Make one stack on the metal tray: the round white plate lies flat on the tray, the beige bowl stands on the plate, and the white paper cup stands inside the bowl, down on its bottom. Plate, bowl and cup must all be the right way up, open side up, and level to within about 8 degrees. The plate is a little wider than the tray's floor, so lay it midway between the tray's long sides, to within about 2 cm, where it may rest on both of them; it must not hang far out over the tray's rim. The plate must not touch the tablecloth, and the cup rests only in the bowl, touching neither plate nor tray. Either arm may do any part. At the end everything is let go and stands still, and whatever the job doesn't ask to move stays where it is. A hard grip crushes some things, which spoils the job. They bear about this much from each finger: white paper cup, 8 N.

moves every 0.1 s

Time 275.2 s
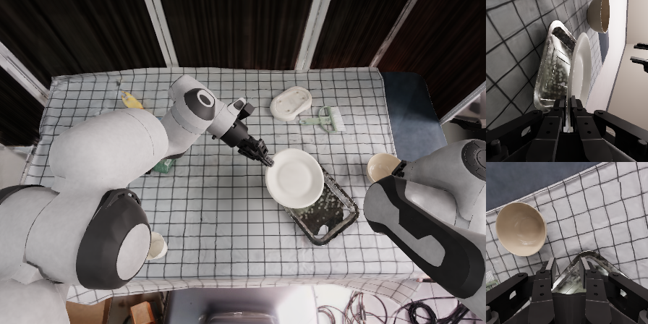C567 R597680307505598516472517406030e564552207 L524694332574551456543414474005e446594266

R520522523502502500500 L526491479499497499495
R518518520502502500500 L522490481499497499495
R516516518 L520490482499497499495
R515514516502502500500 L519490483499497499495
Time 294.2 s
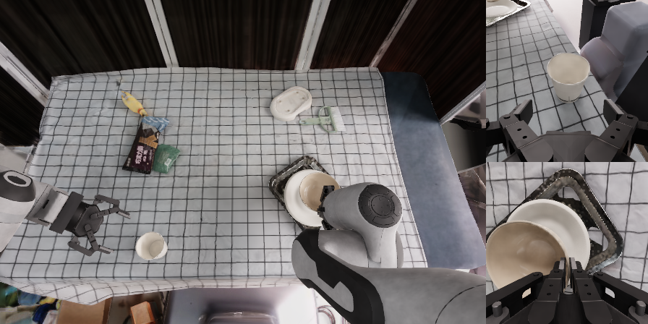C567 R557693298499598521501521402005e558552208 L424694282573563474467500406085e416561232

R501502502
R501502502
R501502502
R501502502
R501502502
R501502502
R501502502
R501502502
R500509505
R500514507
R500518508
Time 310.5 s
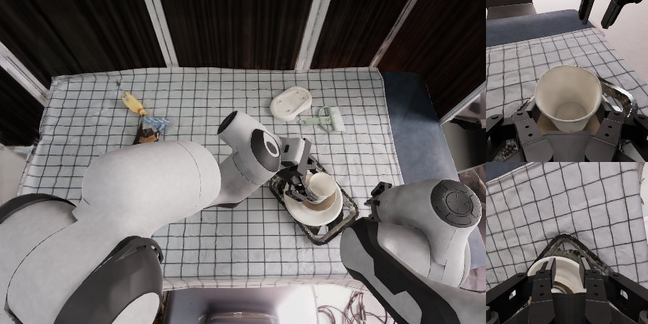C567 R583682295505598520477521405030e561550196 L556694314574562475469498405066e457582255

L499509502503503501500
L499510501503503501500
L499510501503503501500
L499508501503503501500
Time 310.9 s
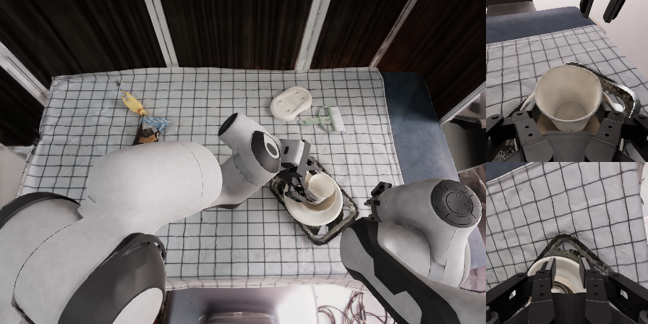C567 R583682295505598520477521405030e561550196 L556697314574563475470498405066e457583256

L499505501503503501500
L499503501503503500500
L499501501503503500500
L499501501502503500500
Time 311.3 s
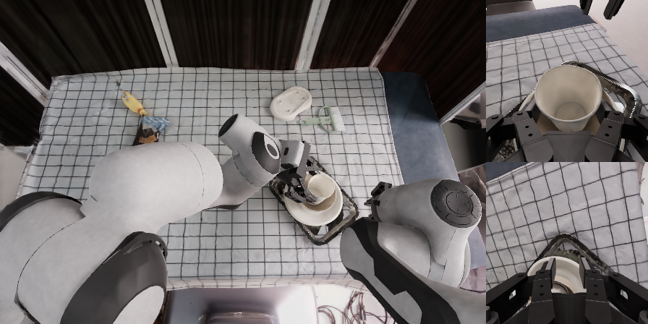C567 R583682295505598520477521405030e561550196 L556697314574563475469498405066e457583256

L499501501502503500500
L499501501502503501500
hold
hold
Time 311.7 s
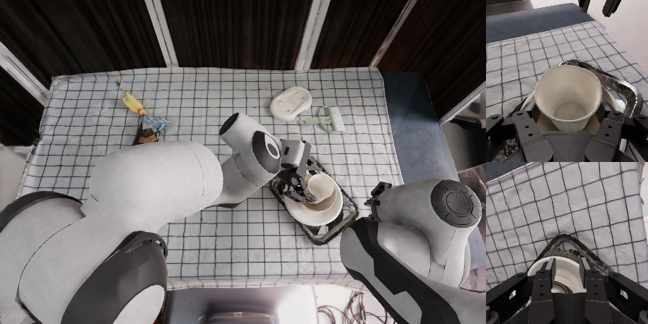C567 R583682295505598520477521405030e561550196 L556698315573564475467500406066e457584257

hold
hold
hold
L500499499499500500509
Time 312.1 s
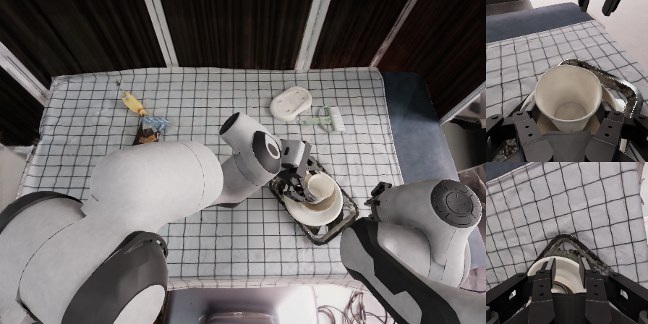C567 R583682295505598520477521405030e561550196 L556698315573564474467500406067e457584257

L500499499499500500509
L500499499499500500506
hold
L492493502
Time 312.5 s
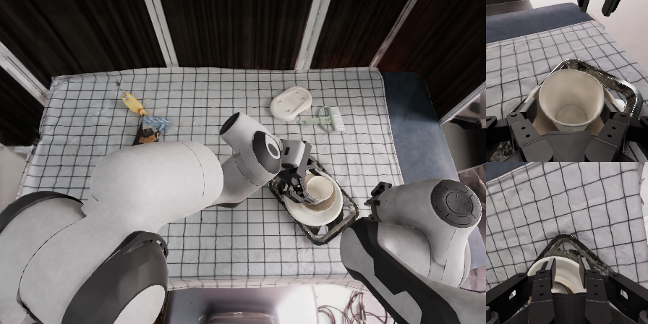C567 R583682295505598520477521405030e561550196 L556698315573564474467500406075e457584257

L485486505
L472472510
L460458513
L454441512
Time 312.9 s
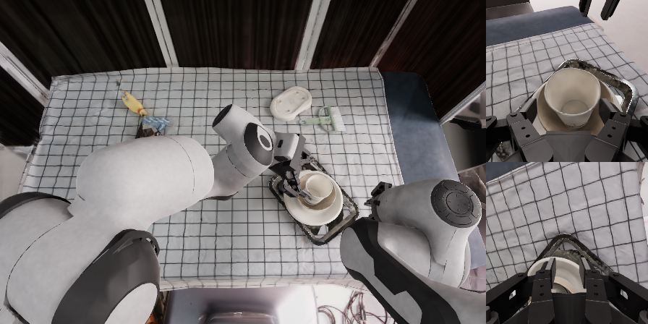C567 R583682295505598520477521405030e561550196 L551692319573563474466500406075e454581256

L453429510
L465445501
L477465492
L487486486
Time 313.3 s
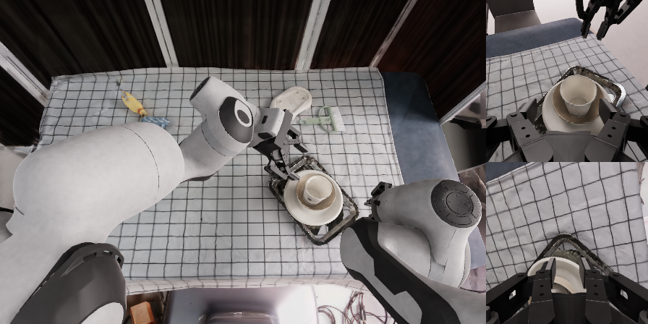C567 R583682295505598520477521405030e561550196 L543676324574562475466502406075e449574251

L492499484
L493503486
L494501489
L495498492
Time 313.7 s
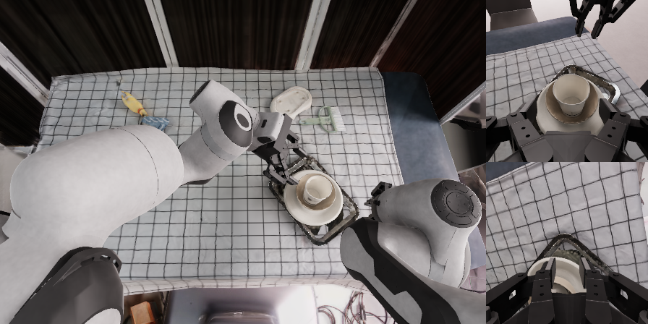C567 R583682295505598520477521405030e561550196 L542678321573563473466499406075e449573250

L496495496
L497495499
L498497501
L498500502
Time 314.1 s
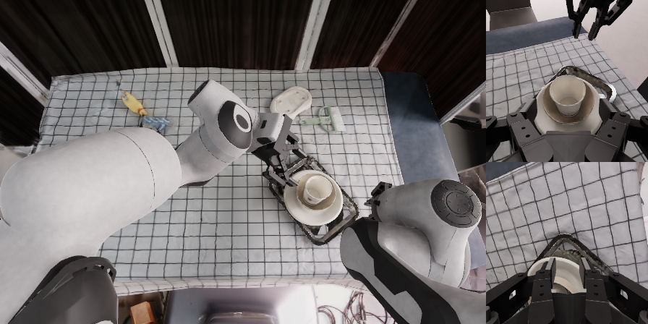C567 R583682295505598520477521405030e561550196 L541676320572564473466499406075e449571248

L499502502
L500503502
L501503502
L501502502
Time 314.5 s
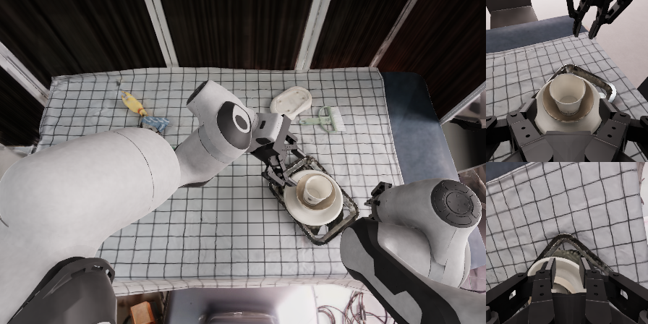C567 R583682295505598520477521405030e561550196 L540676320572564474467499406075e449571248

L502501502
L502501502
L502501502
L502501502
L502501502
L502501502
L502501502
L502501502
L502501502
L502500502
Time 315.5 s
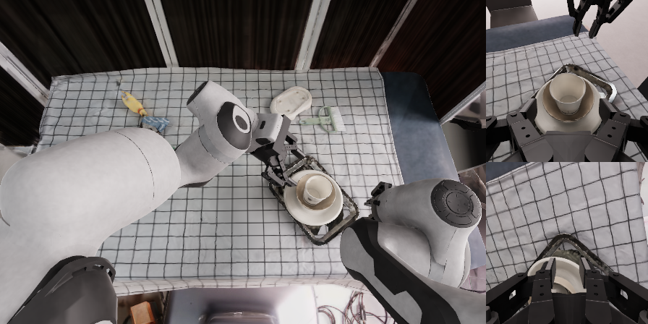C567 R583682295505598520477521405030e561550196 L540677320572564474467499406075e449571248

L502499502
L502499501
hold
hold
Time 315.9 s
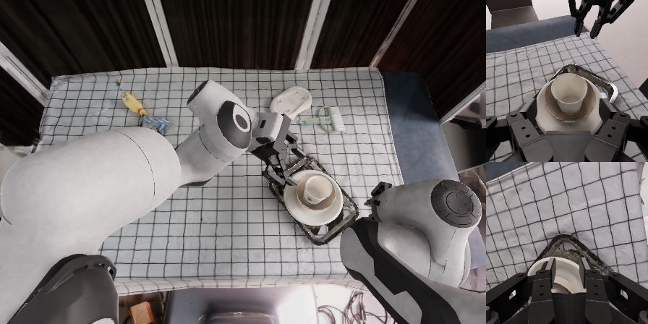C567 R583682295505598520477521405030e561550196 L541677321573564474467499406075e449572248

hold
hold
hold
hold
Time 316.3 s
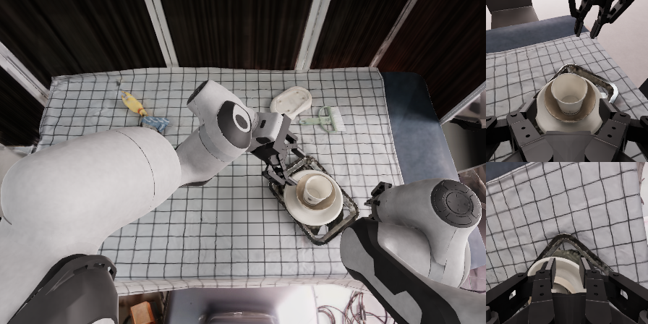C567 R583682295505598520477521405030e561550196 L541677321573564474467499406075e449572248

done
